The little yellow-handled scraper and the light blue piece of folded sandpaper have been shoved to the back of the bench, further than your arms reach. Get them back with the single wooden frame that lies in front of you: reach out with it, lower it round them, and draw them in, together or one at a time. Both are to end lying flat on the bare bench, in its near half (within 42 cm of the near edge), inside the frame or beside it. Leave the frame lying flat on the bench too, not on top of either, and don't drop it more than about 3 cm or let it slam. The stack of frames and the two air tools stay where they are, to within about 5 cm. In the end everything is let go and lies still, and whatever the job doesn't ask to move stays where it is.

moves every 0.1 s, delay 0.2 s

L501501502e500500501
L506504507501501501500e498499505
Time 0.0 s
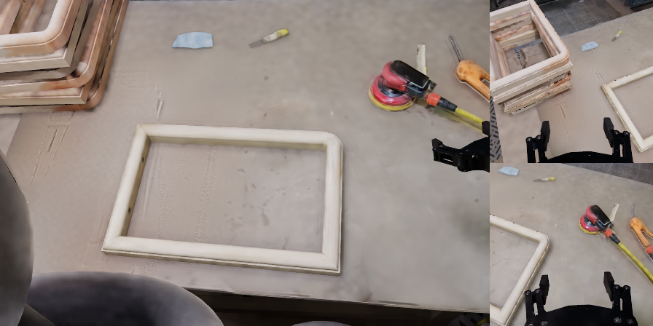C560 R563644339478560577595497530071e554645225 L349610354535557574590501456070e326603233

L513509515502503502500e496498510
L521514522502505503500e495496516
L527519527502506503500e494495521
L535523530503507503500e493495525
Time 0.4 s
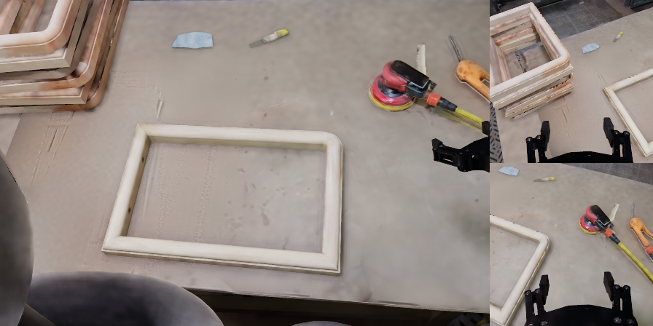C560 R563644339478560577595497530071e554645225 L353612359535556575589505454070e325603237

L543527532504507502500e494495529
L550530532504507501500e494494532
L556533529504506500500e495494536
L561536525503506498500e497495539
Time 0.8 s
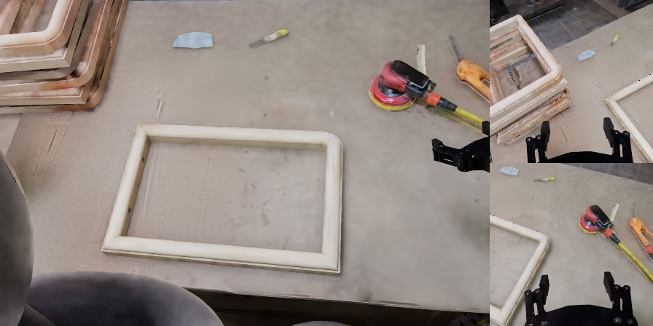C560 R563644339478560577595497530071e554645225 L366620371539553575585511448070e323601246

L564539520502505496500e499496542
L564542514502503495500e502496543
L564545506500501495500e504498544
L560548498498499494500e507498545
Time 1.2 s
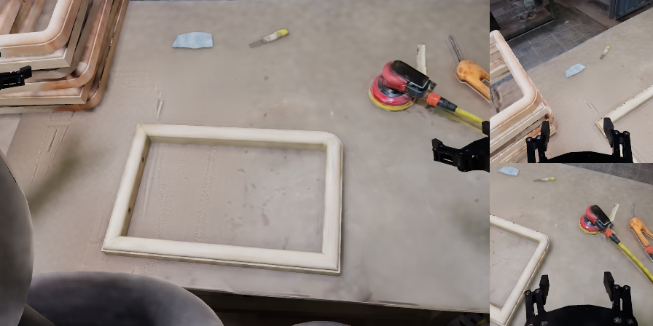C560 R563644339478560577595497530071e554645225 L389633382545546577583511445070e322599262

L554550491496497493500e510499544
L545552484494495494500e513500543
L537554477493493496500e515502542
L528556471491492497500e517503540
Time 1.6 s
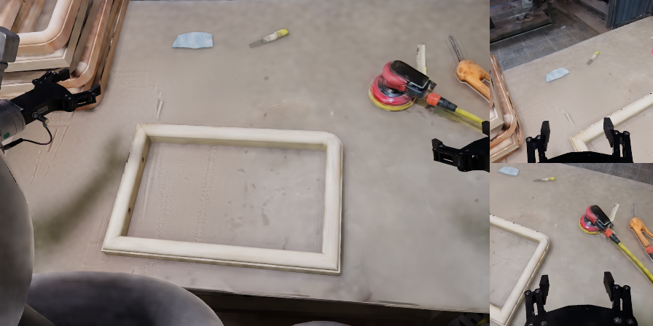C560 R563644339478560577595497530071e554645225 L413654381545543579587501450070e326599281

L519556466490491498500e519504537
L509555464489490501500e520504535
L502553461488490502500e521505532
L495547460489490503500e520505528
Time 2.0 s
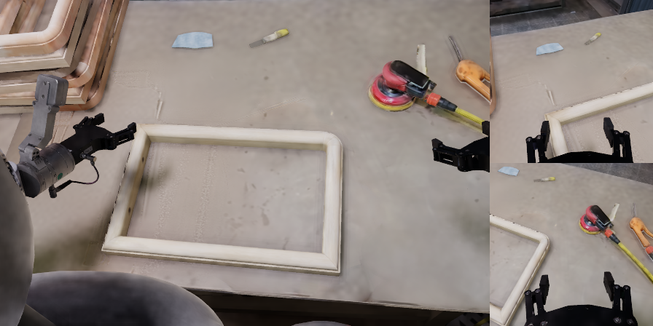C560 R563644339478560577595497530071e554645225 L419673372535550579593494463070e332599295

L490542461490491505500e519505524
L487536463491492506500e518505521
L486530467492493506500e516505517
L487523473494494505500e513504514
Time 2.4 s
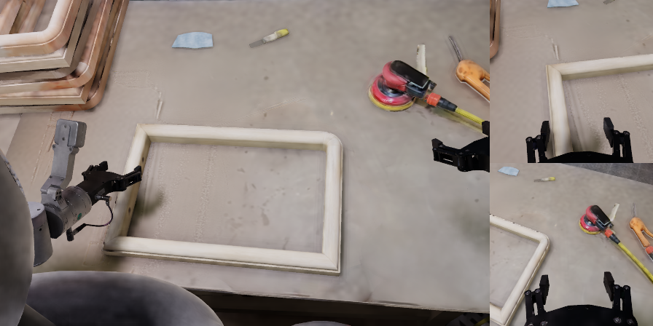C560 R563644339478560577595497530071e554645225 L416690357520562576598495478070e340601305

L490516480496495503500e510503510
L494510487497498502500e506502506
L498504494e502500502
L500501498
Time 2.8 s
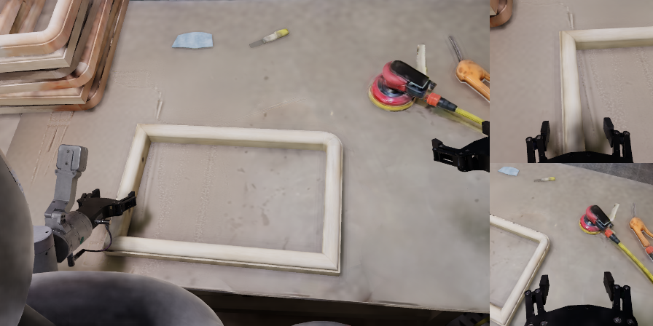C560 R563644339478560577595497530071e554645225 L410699347510569572599500487070e345603310

hold
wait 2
R499501501e500500500
R498503503500500499500e500500500
R495506506500499498500e501499500
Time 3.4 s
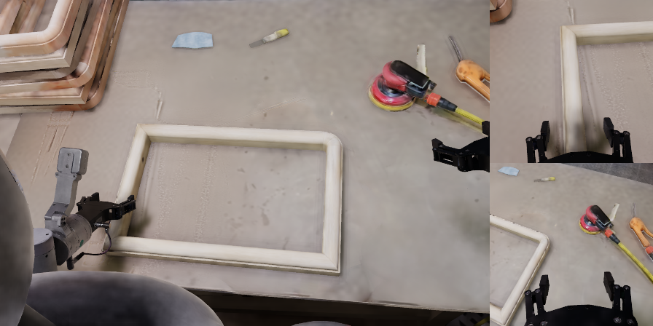C560 R563644339478560577595497530071e554645225 L410699347509569571599500487070e345603311

R492509510501498497500e501498500
R490512512501498496500e502497499
R487515514501498496500e503497499
R483516516501497496500e503496500
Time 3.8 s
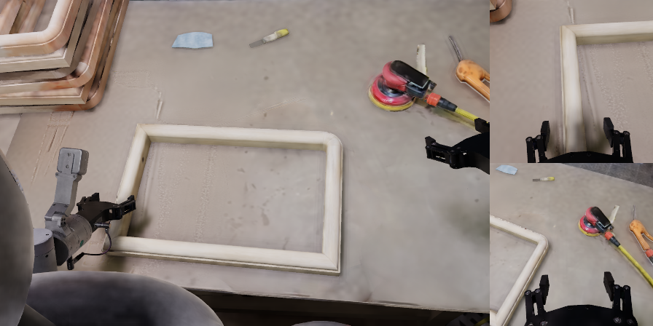C560 R561647343479560577595493531071e554645224 L410699347510569571599500487070e345603311

R480518517502497496500e503496500
R478518518502498496500e503496499
R475520517502499497500e503496499
R472520516503499498500e503495499
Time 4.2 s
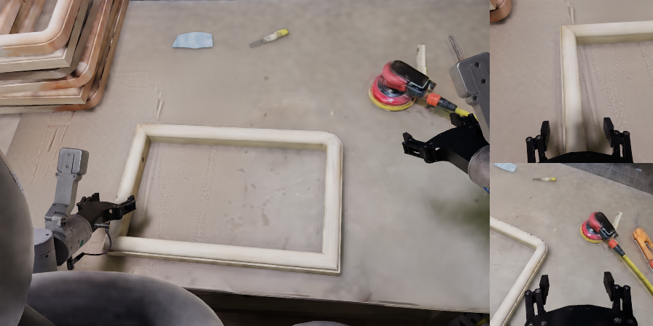C560 R554654350481559579594487532071e555643224 L410699347510569571599500487070e345603311

R470522514503499499500e503495498
R469523511503500500500e503495498
R468523508503502502500e503495498
R468524504502503503500e504495498
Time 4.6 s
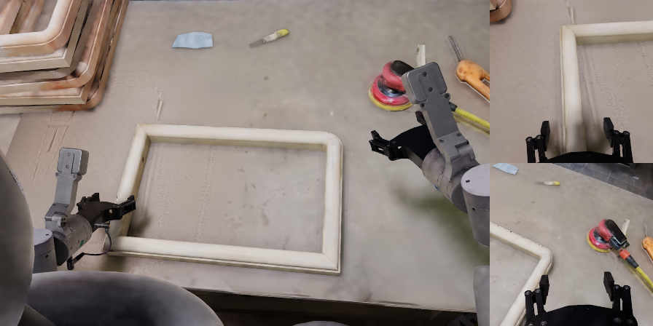C560 R545661356482555581593483531071e557642224 L410699347510569571599500487070e345603311

R470525501501504503500e504494499
R472526497500505504500e504495499
R474527492498507505500e504495499
R477528488497508505500e503495499
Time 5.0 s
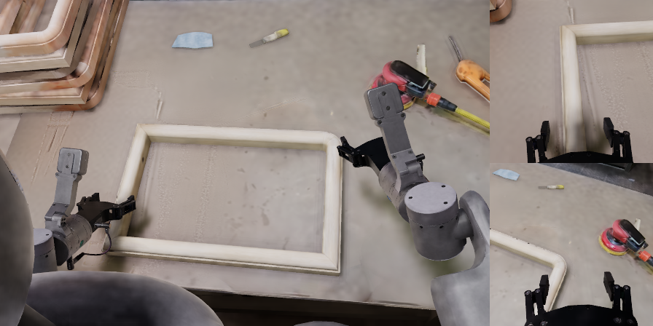C560 R533670358486552584596486525071e558640223 L410699347510569571599500487070e345603311

R480528484496508504500e503495499
R483530480495509504500e503494498
R486529477494509504500e503494499
R488529474493509504500e503495499
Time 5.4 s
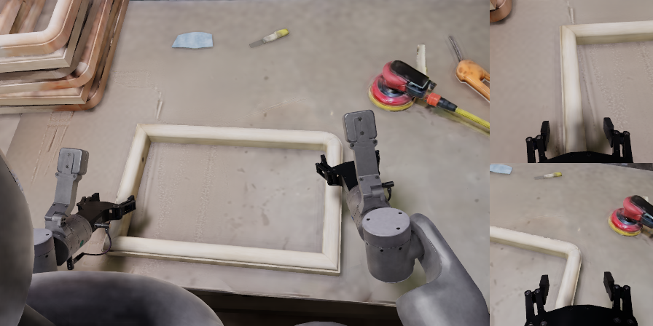C560 R525681354493554584599494512071e559638223 L410699347510569571599500487070e345603311

R491527473493509503500e502496499
R493526473493509502500e502496499
R494523474493508502500e502497500
R495519476493506501500e502497500
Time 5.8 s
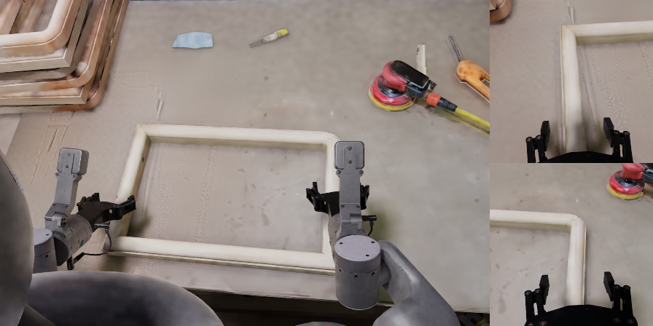C560 R522692343502562579600499498071e560637223 L410699347510569571599500487070e345603311

R497515480494505501500e502497500
R498511485496503501500e501498500
R499506490498502500500e501498499
R499503495e500499500
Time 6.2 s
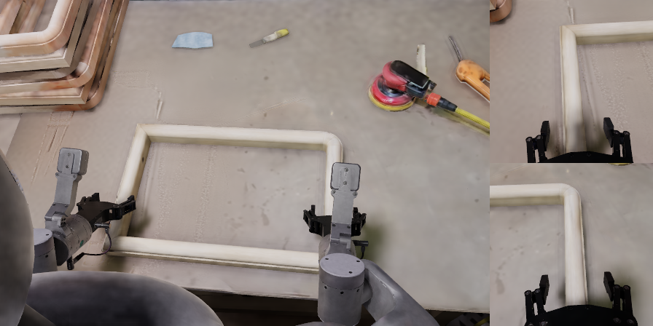C560 R521700335508568573599500489071e560636223 L410699347510569571599500487070e345603311

hold
hold
hold
hold
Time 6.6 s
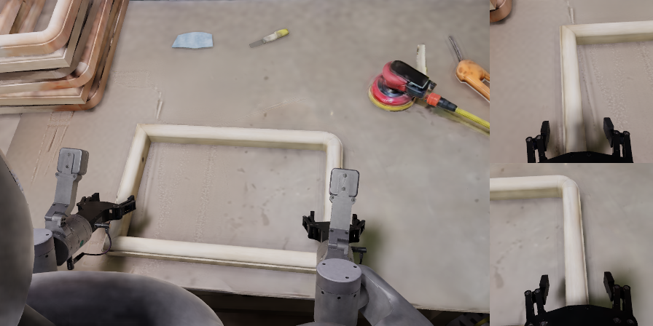C560 R520701333509569572599500487071e560636222 L410699347510569571599500487070e345603311

R500504499 L499505499
R500509498 L499511498
R500512497 L498514497e494518492
R499511498 L498512497e490520488
R499510498 L495512497
R499506499 L498507499
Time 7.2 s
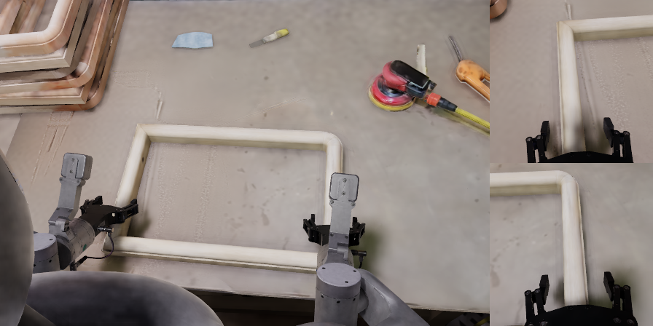C560 R520704332509569572599500487071e560636222 L410703346510569571599500486070e345607309

R499506498 L499506500e493514489
R499506499 L500506500e490517486
R499507498 L496509498
R500506499 L497508499
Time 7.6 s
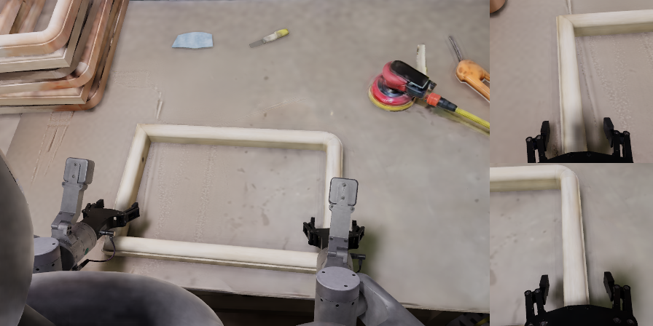C560 R520707331509569572599500487071e559637222 L410706345510569571599500486070e342612306

R499506499 L498506500e494512489
R499505499 L499505499e493513487
R499505499 L497506498
R499504499 L498506499
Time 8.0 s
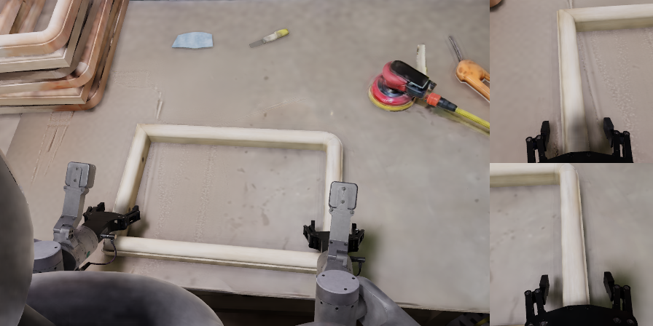C560 R520709331509569572599500487071e559637222 L410708345510569571599500486070e341615303

R499504499 L499505500
R499504499 L500504500e497509492
R499504499 L499504500e496509491
R499503499 L497504500
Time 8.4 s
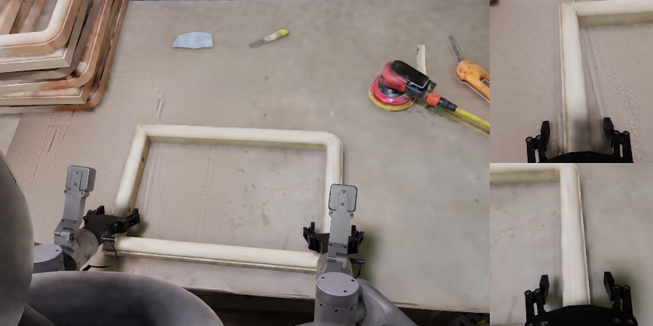C560 R520711331509569572599500487071e559638222 L410710344510569571599500486070e340618301

R499503500 L498503501
R499504500 L499504501
R499505500 L500505500
R499505500 L500504500
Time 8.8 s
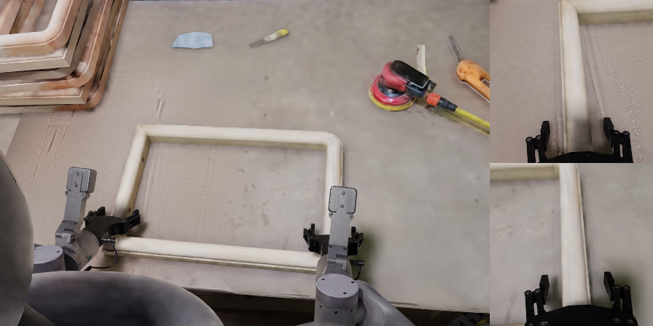C560 R520712330509569572599500487071e558638222 L409712344509570571599500487070e339620299

R499505500 L500504501e499507495
R499503500 L500503501e499506495
R499502500500500500460 L498502500500498500460
R499501501500500500460 L498501501500499500460
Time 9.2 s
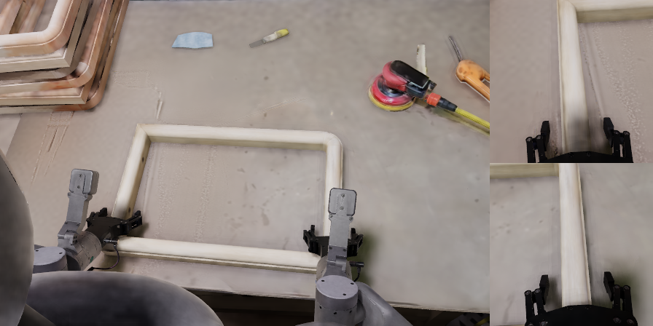C560 R520713330509569572599500487071e558639222 L409713344510569571599500486070e339621299

R499500500500500501460 L500500501500500500460
R500500500500500501460 L499500501500499500460
R500501499499500500466 L499500501500499500466
R500501500499500500466 L499500501500500500466
